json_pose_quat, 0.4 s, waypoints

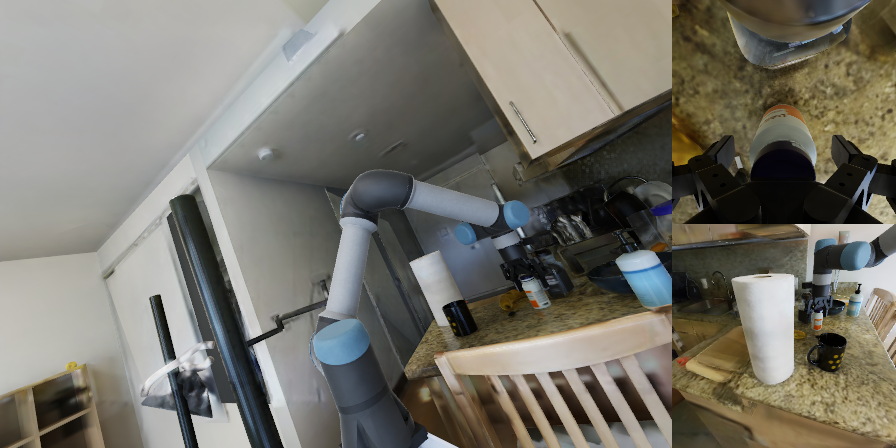R 689 26 62, 0 0 -100, -19 -98 0, 85. Camera -210 -589 336, 46 87 19, 85 -36 -39
{"arm": {"position": [0.689, 0.026, 0.062], "rotation": [0.002, 0.995, -0.097, 0.000], "gripper": 0.085}}

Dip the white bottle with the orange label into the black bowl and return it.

{"arm": {"position": [0.689, 0.026, 0.063], "rotation": [0.000, 0.995, -0.098, 0.000], "gripper": 0.045}}
